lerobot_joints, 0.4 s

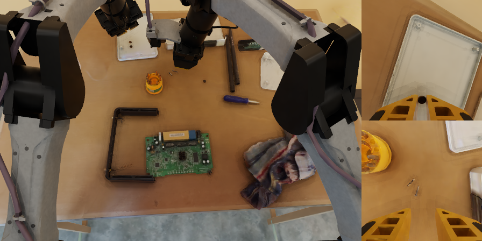R joints 29 151 144 -70 -10 -55, 471 21 52, 11 26 -96, 99 -10 8, 24. L joints -10 149 135 -52 -1 -36, 590 165 43, 42 -5 -91, 39 -89 23, 7. Camera 43 53 562, 44 -4 -90, -5 -100 2
{"right_j1.pos": 28.8, "right_j2.pos": 150.6, "right_j3.pos": 143.5, "right_j4.pos": -70.3, "right_j5.pos": -9.6, "right_j6.pos": -54.9, "right_grip.pos": 26, "left_j1.pos": -10.3, "left_j2.pos": 149.2, "left_j3.pos": 135.3, "left_j4.pos": -51.5, "left_j5.pos": -1.2, "left_j6.pos": -36.2, "left_grip.pos": 7}

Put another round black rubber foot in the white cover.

{"right_j1.pos": 29.4, "right_j2.pos": 152.9, "right_j3.pos": 142.3, "right_j4.pos": -68.0, "right_j5.pos": -11.0, "right_j6.pos": -55.6, "right_grip.pos": 26, "left_j1.pos": -9.8, "left_j2.pos": 150.5, "left_j3.pos": 136.5, "left_j4.pos": -52.3, "left_j5.pos": 0.0, "left_j6.pos": -35.2, "left_grip.pos": 2}
